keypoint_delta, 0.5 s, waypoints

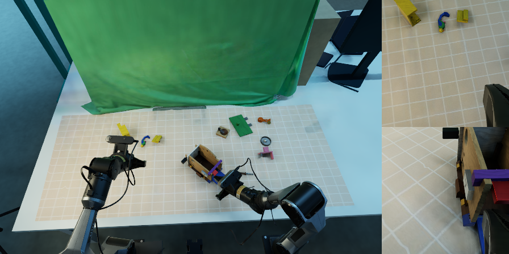R 94 967 381, -63 50 60, 69 0 73, 0. L -233 775 383, 6 84 54, 99 0 -11, 0. Camera 1027, -2 83 56, 100 2 0

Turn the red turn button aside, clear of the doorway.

R493490500501497501501496501 L500500500500500500500500500
